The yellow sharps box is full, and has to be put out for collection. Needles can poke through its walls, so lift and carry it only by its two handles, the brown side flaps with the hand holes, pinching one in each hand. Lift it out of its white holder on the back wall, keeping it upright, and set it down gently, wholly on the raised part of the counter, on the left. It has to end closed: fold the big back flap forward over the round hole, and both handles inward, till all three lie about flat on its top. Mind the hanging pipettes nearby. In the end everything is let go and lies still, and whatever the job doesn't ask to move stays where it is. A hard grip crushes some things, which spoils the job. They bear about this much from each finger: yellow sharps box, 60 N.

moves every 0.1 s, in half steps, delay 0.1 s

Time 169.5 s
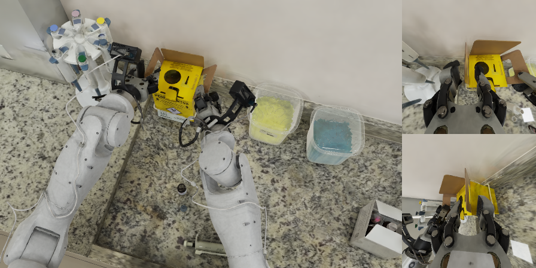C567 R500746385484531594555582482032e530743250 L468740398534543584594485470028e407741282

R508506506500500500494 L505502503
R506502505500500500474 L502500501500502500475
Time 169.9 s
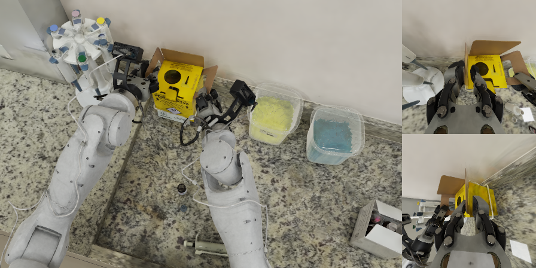C567 R501747386484531594555582482002e530742251 L468741398535543583594485469002e408741282

R504500501 L498498501
R504500501
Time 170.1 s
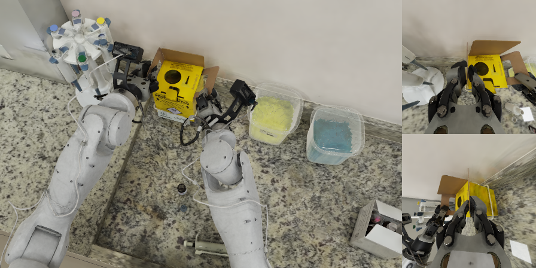C567 R501747386484531594555582483002e530742251 L468741398535543583594485469002e408741282

R504498501
R504498501
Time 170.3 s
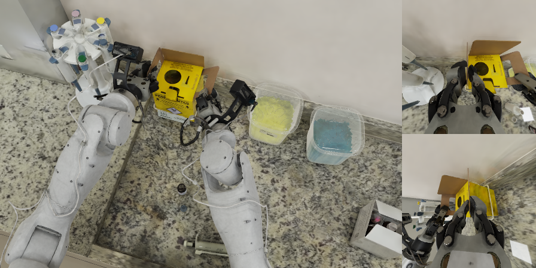C567 R501747386483531594555582483002e530742251 L469741398535543583594485469002e408741282

R504500501
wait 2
R502488499 L498488501
R501474498 L498476499
R501452498 L498454499
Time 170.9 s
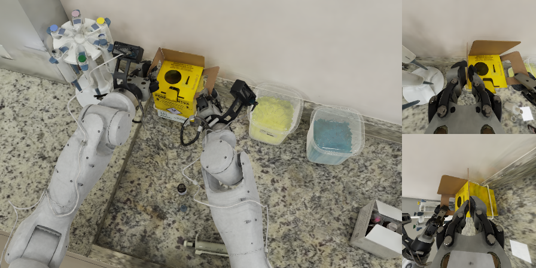C567 R501746385484531594555582482002e530742251 L469739398535543583594485469002e408740283

R499438498 L498438499
R500430500 L496430499
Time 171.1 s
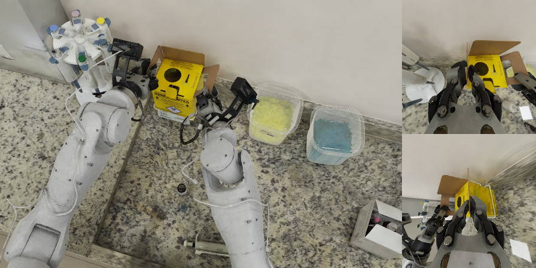C567 R501741385484532593555582482002e531741252 L469734398535544583594485469002e408738284

R499430498e520476517 L496432499
R500456500e518484511 L496458501
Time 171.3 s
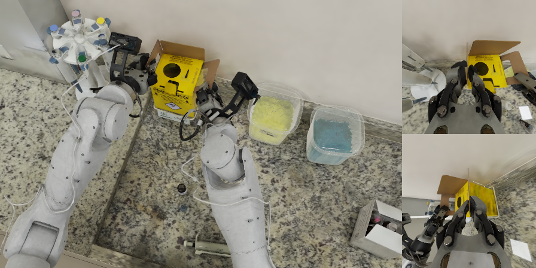C567 R501734385483532593554582482002e532739253 L468727397534544583594485469002e408736286

R502480501 L499482502
L496498501
